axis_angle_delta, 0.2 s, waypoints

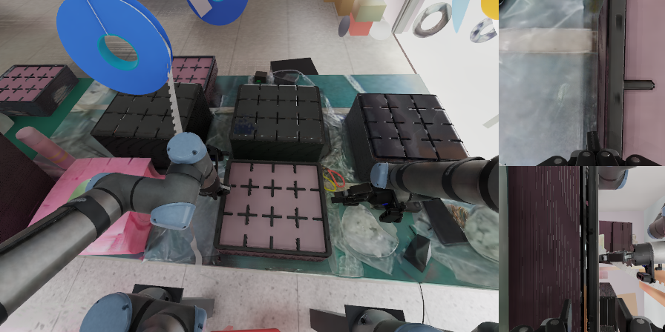R 385 -237 98, -14 99 -6, -1 5 100, 43. L 356 172 118, 9 0 -100, 2 -100 0, 0. Camera 76 -1 764, 53 9 -84, 8 -100 -5

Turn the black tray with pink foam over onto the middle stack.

right position: 0.0 0.0 -0.1; rotation: 0.70 0.71 -0.02 0.5; gripper: 4.3
left position: 0.1 0.0 -0.9; rotation: -0.91 -0.41 -0.05 0.4
